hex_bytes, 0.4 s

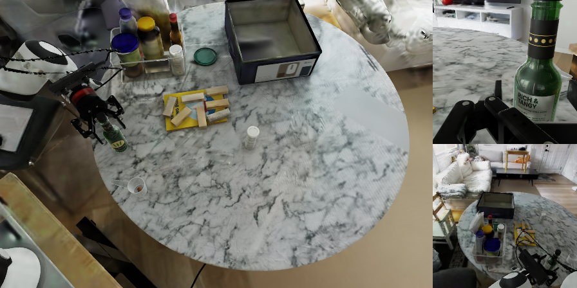R -290 696 387, 66 12 -74, -75 0 -66, 72. Camera 774, 1 89 46, 100 -1 0

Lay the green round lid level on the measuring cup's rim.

8AE7E25668017EF80829A
